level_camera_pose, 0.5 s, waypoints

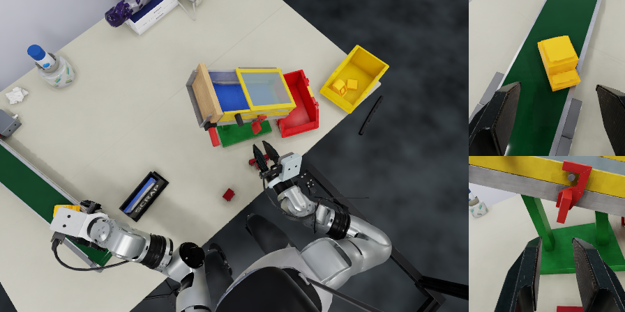R 66 696 215, -46 3 89, 85 32 43, 25. L -382 713 41, -79 55 26, 31 0 95, 61. Camera 823, 0 96 26, 100 0 0
R516674304454503589585532543025 L405678260421555526531500595061

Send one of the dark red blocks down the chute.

R515677297427513567568515571062 L405678260421555526531500595062
